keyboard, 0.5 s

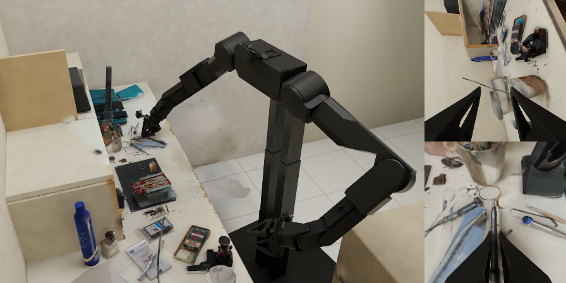R -342 1237 1862, -59 78 -23, -36 0 93, 14. L 129 1046 991, -89 34 30, 32 94 -11, 54. Base. Camera 1261, 0 56 83, 100 0 0

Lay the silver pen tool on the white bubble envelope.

R> a4 r33 w1 q1 j1 x14 L> x1
